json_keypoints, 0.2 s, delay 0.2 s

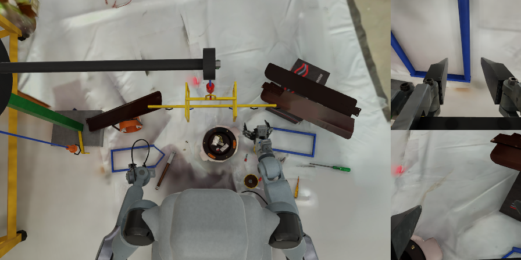R 429 -220 249, 82 10 -56, 12 -99 0, 101. L 187 471 65, 14 46 -88, -98 -4 -18, 37. Camera 127 -7 1591, 19 7 -98, 1 -100 -6
{"right": {"points": [330.1, -232.3, 316.4, 421.7, -160.2, 249.3, 436.2, -280.7, 249.3]}, "left": {"points": [169.6, 416.1, 170.0, 158.8, 469.7, 59.5, 214.8, 472.1, 69.8]}}

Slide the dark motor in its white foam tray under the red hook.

{"left": {"points": [171.8, 426.3, 162.4, 154.9, 480.6, 53.0, 210.4, 486.2, 61.8]}}
